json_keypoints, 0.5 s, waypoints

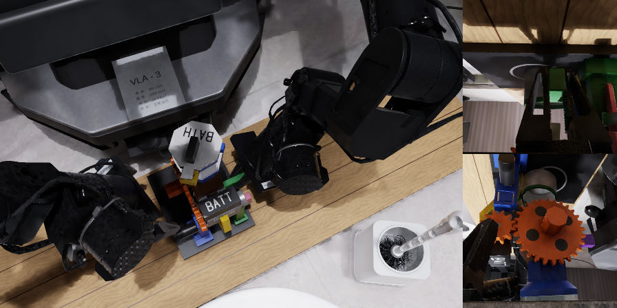R 234 -51 289, -11 39 -91, -95 -32 -2, 100. L 219 89 175, 4 -52 -85, 99 11 -1, 11. Camera 427 4 912, -33 12 -94, 34 94 0
{"right": {"points": [247.4, -97.6, 398.8, 290.5, -32.0, 290.0, 176.8, -70.2, 288.1]}, "left": {"points": [213.6, 152.1, 276.7, 234.3, 90.9, 174.4, 203.6, 87.6, 174.8]}}

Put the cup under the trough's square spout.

{"right": {"points": [249.1, -96.5, 399.2, 292.8, -30.9, 290.4, 178.4, -69.4, 288.3]}, "left": {"points": [200.1, 146.5, 278.8, 214.9, 87.6, 174.8, 195.0, 85.5, 175.1]}}
